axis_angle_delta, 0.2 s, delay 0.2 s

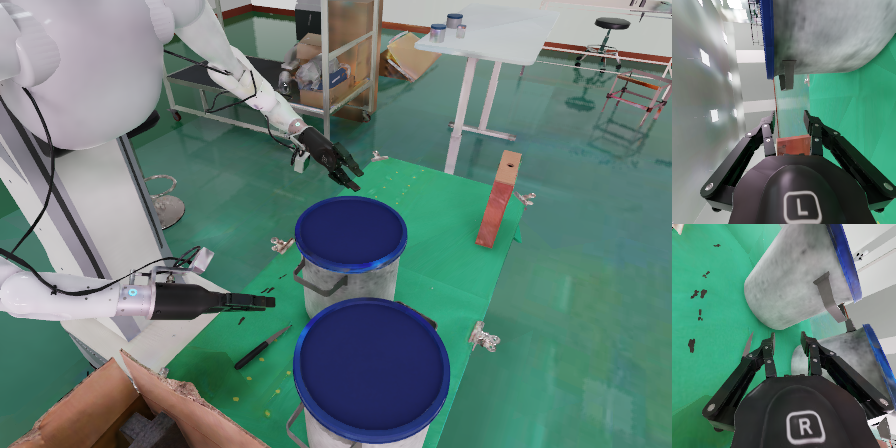R 378 -32 144, 52 73 -45, 69 -5 72, 45. L 364 390 228, 94 -29 -19, -18 6 -98, 50. Camera 817 -427 841, -42 65 -64, 84 54 0

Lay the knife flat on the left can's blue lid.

right position: -0.5 -2.4 -3.6; rotation: -0.14 0.98 -0.12 19.2; gripper: 4.4
left position: 0.3 0.2 0.4; rotation: 0.09 -0.91 0.39 0.6; gripper: 5.0
